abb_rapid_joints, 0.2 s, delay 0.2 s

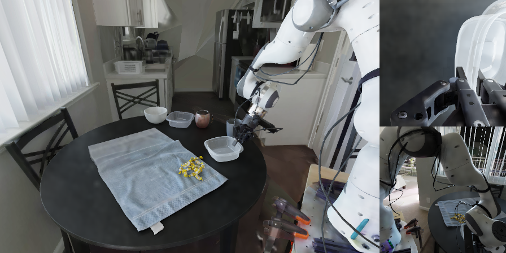R joints -35 34 -4 -120 57 139 -47, 471 -284 48, 32 39 -87, 55 67 50, 15. Camera 170 598 567, 50 -76 -42, -83 -55 0
MoveAbsJ [-35.4,34.2,-4.0,-120.2,56.7,139.4,-47.4], vmax, fine, tool0;
g_MoveTo 15.5;

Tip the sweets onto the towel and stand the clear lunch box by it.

MoveAbsJ [-36.3,35.7,-3.2,-119.0,58.7,139.0,-48.3], vmax, fine, tool0;
g_MoveTo 0.0;
